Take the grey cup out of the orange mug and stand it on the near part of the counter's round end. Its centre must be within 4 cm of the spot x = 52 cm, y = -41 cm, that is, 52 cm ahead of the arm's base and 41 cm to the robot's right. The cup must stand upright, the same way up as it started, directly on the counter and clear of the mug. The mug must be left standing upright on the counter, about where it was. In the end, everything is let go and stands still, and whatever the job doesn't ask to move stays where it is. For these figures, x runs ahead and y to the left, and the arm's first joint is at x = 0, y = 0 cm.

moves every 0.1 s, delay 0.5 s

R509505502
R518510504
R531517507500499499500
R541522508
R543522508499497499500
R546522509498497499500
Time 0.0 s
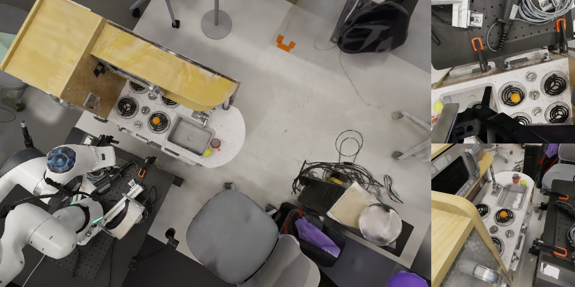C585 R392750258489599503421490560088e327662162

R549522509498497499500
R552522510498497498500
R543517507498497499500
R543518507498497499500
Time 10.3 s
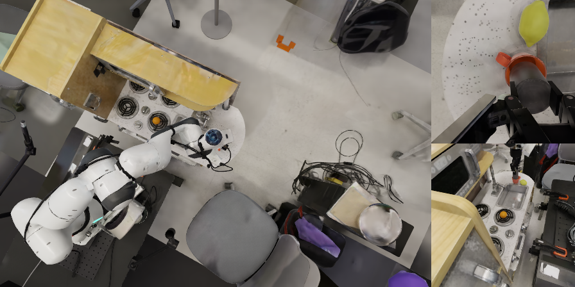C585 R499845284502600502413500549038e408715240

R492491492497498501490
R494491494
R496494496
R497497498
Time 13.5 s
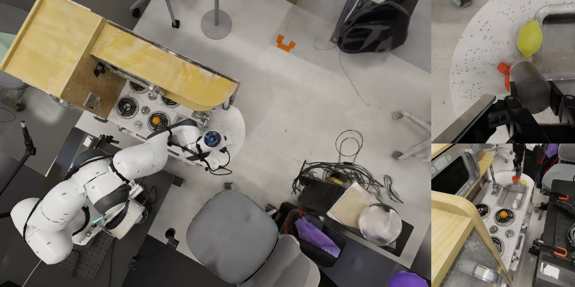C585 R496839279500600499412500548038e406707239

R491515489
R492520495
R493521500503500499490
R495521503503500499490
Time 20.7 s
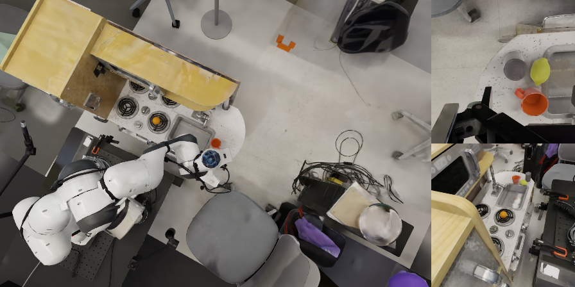C585 R495827259500600499412500548089e404692229

hold
hold
hold
hold
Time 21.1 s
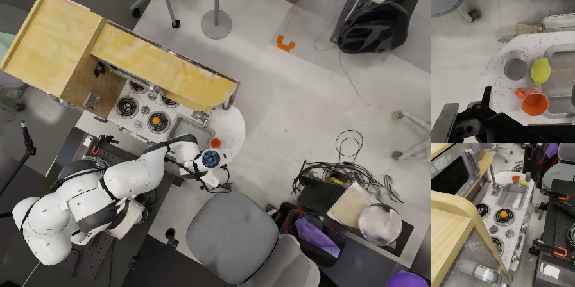C585 R495827259500600499412500548089e404692229

hold
hold
hold
hold
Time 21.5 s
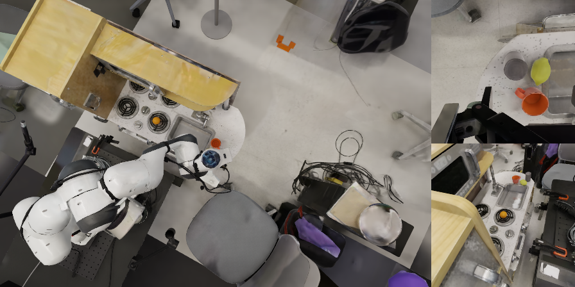C585 R495827259500600499412500548089e404692229

done
